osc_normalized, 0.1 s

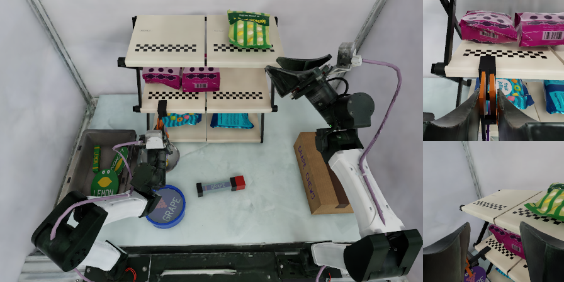R 370 -156 519, 61 64 47, 78 -59 -21, 59. L 382 169 255, 95 2 30, 1 -100 3, 17. Camera -129 18 925, 56 -2 -83, -2 -100 1

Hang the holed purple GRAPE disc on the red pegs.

[0.000, 0.000, 0.000, 0.000, 0.000, 0.000, -0.43, -0.004, 0.002, 0.001, 0.000, 0.000, 0.000, 1.00]
